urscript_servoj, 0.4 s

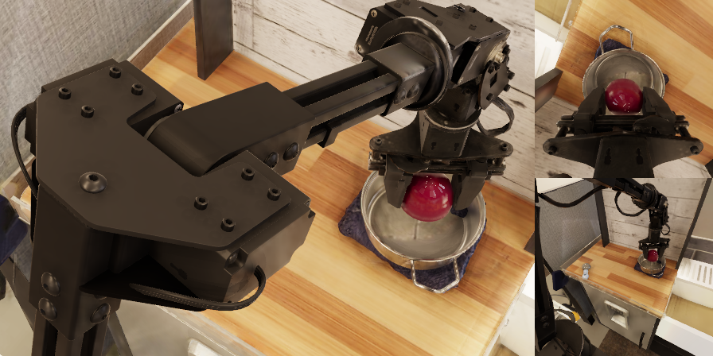R joints -10 21 6 0 62 -40, 351 -69 70, -1 -1 -100, -48 87 -1, 38. Camera 9 -140 599, 45 29 -85, 53 -85 0
servoj([-0.1706, 0.3746, 0.1097, 0.0062, 1.0853, -0.6982])
rq_move(60)

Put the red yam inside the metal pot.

servoj([-0.1739, 0.4128, 0.1280, 0.0183, 1.0363, -0.7025])
rq_move(124)
